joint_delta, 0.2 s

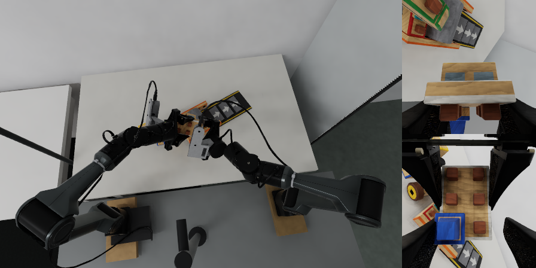R joints 60 72 -42 -80 30 37, 247 -16 215, 80 41 -45, 58 -32 75, 81. L joints -39 77 -51 -52 26 -46, 261 25 209, 36 -72 -59, 59 -31 74, 63. Camera -46 -5 908, 37 -2 -93, -9 -100 -2

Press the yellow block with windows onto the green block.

R573427512596583415501 L504495497500501500459
